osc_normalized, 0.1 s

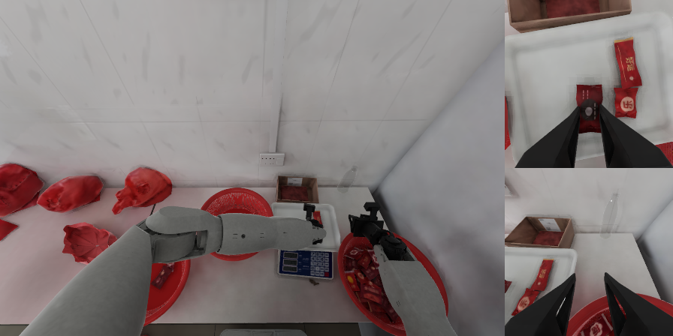R 528 -367 182, 82 0 -57, 0 -100 0, 45. L 502 -156 115, 42 -11 -90, -22 -98 1, 28. Base. Camera 159 61 912, 66 0 -75, 0 -100 0

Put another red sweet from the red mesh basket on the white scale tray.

[0.000, 0.000, 0.000, 0.000, 0.000, 0.000, -0.01, -0.022, 0.023, -0.045, 0.014, 0.010, 0.003, 0.45, 0.000, 0.000, 0.000]
